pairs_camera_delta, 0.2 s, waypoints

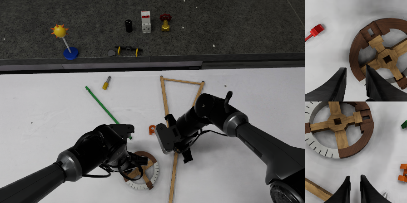R 42 148 665, -48 56 68, -35 -83 44, 8. L -89 194 625, 1 46 89, 100 3 -2, 23. Camera 710, 0 -48 -88

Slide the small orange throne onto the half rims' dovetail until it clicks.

R: position x=+1 y=-1 z=+0 rotation rx=+0.1 ry=+0.4 rz=-0.3 grip=+1 | L: position x=-4 y=+2 z=-1 rotation rx=-0.3 ry=-0.5 rz=+0.7 grip=-1
